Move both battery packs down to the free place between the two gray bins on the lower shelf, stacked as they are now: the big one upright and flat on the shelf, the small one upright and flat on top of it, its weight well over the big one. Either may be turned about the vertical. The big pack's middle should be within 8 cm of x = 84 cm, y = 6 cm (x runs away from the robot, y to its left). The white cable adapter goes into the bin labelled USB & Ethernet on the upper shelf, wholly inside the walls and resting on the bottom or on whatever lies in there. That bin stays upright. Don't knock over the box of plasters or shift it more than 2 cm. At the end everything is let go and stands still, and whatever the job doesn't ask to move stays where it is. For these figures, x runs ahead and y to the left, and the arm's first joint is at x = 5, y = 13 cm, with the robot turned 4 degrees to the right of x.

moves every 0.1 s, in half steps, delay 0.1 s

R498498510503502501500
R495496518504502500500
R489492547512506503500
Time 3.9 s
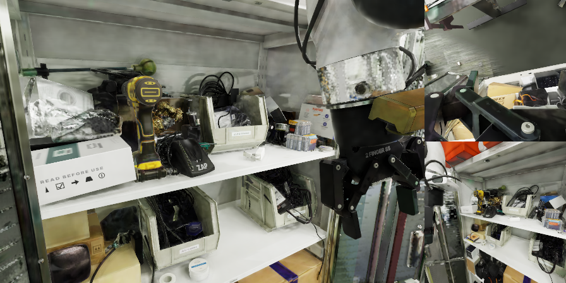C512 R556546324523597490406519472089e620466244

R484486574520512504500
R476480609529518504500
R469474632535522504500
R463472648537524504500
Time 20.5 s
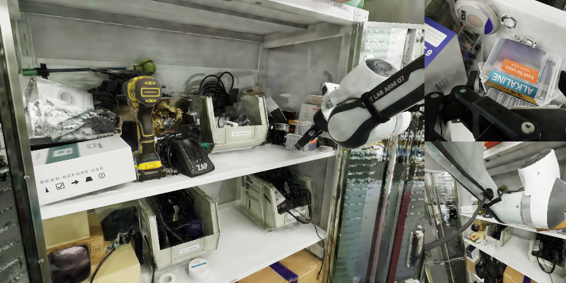C512 R577546458483565574424539448089e614475307

R491500513
R493500512
R493500512
R493500512
R493500512
R493500512
R493500512
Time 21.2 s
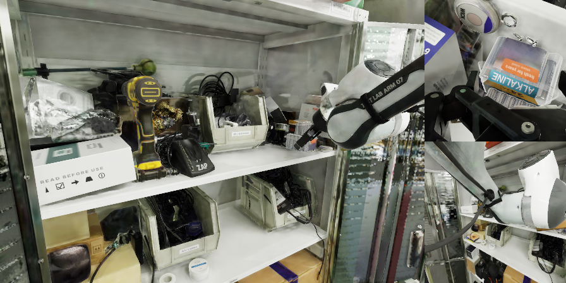C512 R576546459483565574424539448089e614475307

R495500509
R498500505
hold
hold
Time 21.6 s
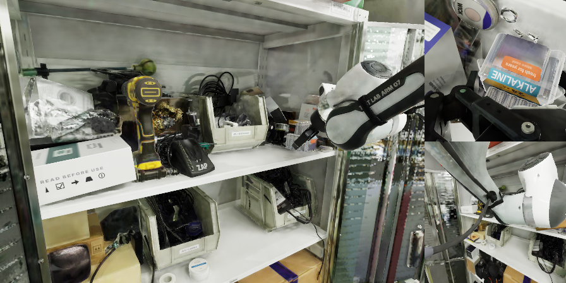C512 R575546460483565574424539448089e613476308

hold
hold
R495500498
R489500494
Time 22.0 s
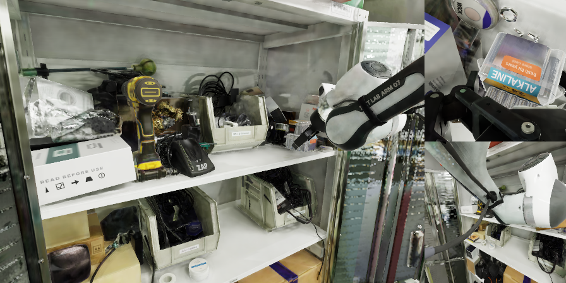C512 R575546460483565574423539449089e613476308

R483502492496502502500
R477502489495502504500
R473504486490500511500
R474504481486500518500
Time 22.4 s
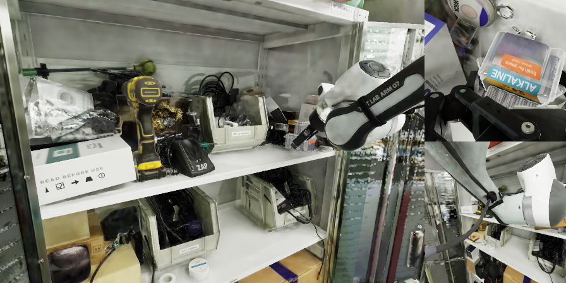C512 R574545460483565574422538450090e613476308

R475506479481500525500
R476510478479498525500
R476514476478496524500
R476516476478494524500
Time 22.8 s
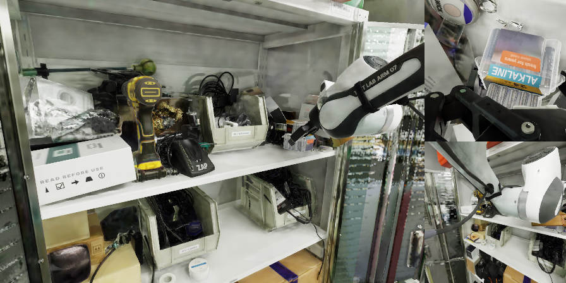C512 R572544459477567571417524450090e615476308

R473518475477494526500
R471520476477494526500
R472522478480492523500
R472520478483492519500
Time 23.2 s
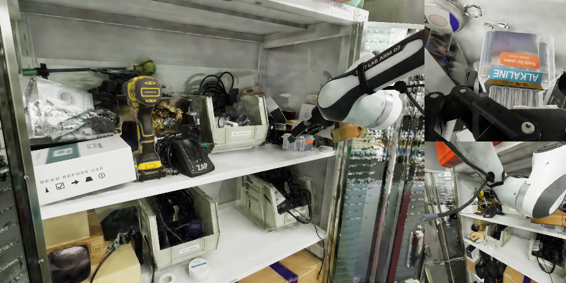C512 R571544458470569566414511450090e618476308

R474518481488490512500
R476516482492490506500
R479514483495490503500
R479512483495492503500
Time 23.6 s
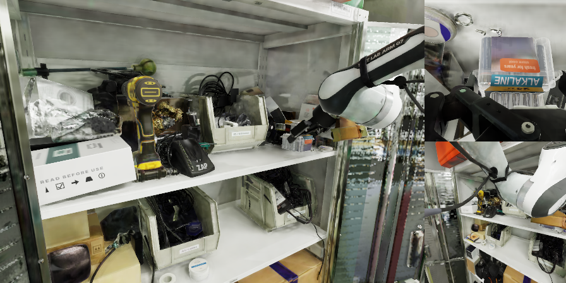C512 R570545457465570562414502450090e620476309

R480510485496492502460
R482510484496492502460
R480510485496492502460
R480510485496490502460
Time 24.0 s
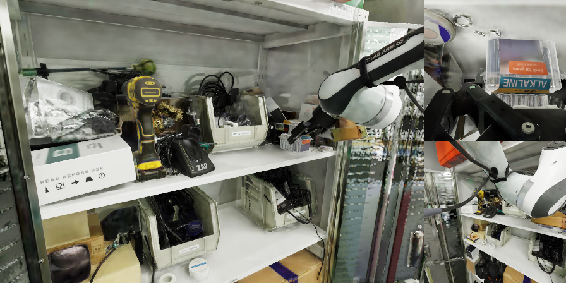C512 R570545457465570562414501450075e620476309

R482510484496492502460
R482510484496492502460
R482508484496492500460
R482508484496492500490
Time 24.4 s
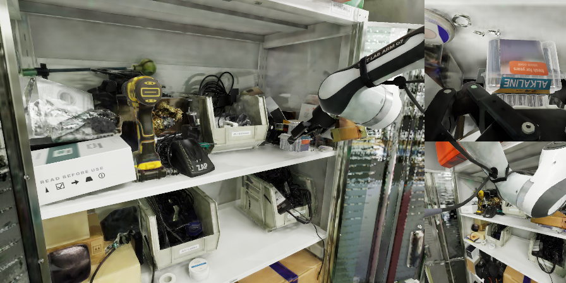C512 R570545457464570562414501450074e620476309

R482508484496492500490
R482508484496492500490
R482508484496492502490
R483500483496492502490
R487492486496494502490
R494472487
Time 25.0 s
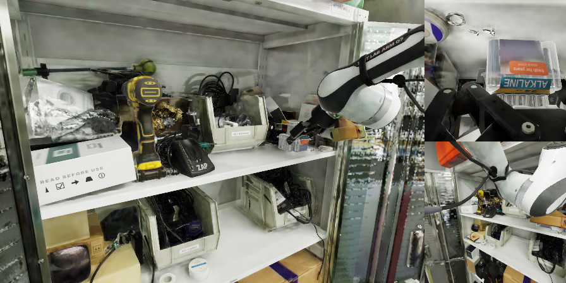C512 R568545456463570561415501448074e620476309

R497452488
R499442489
R505432491
R506434495
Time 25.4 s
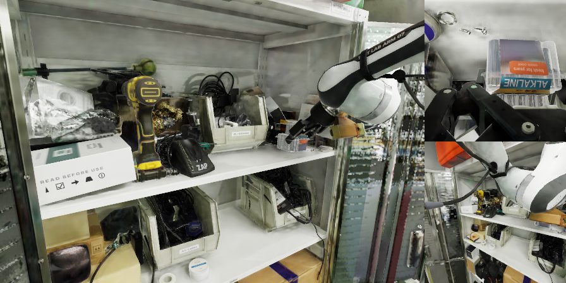C512 R567544455461572557416498446074e620476308

R509436500508502498490
R510440502509502500490
R511444504509502500490
R511444504509502500490
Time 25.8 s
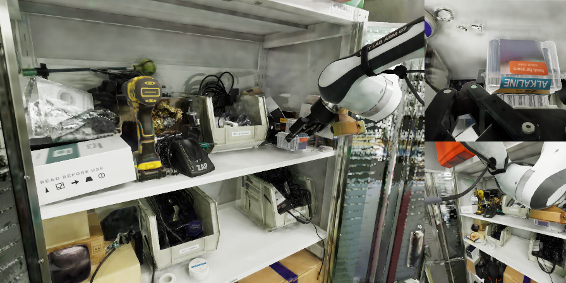C512 R567543454461573556416497445074e620475307

R511444506511502499490
R511444506511502499490
R509444505511502499490
R509444505511502499490
R510444506511502499490
R511444506511502499490
R511444506511502499490
R512436501511502499490
R511426495511502499490
R518410478511506499490
R523396460510510498490
R541408432509522496490
R555428410508534494490
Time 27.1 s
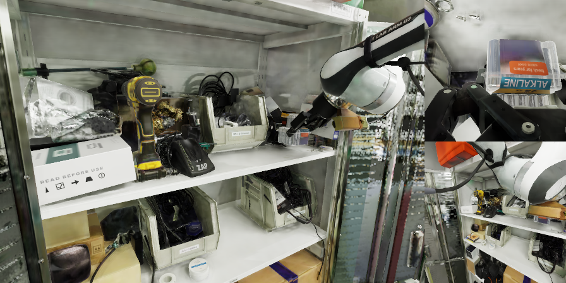C512 R567537452461572557415496447074e618473303

R570448385506548495490
R584460372508558494490
R592466366510564493490
R596468362512566492490
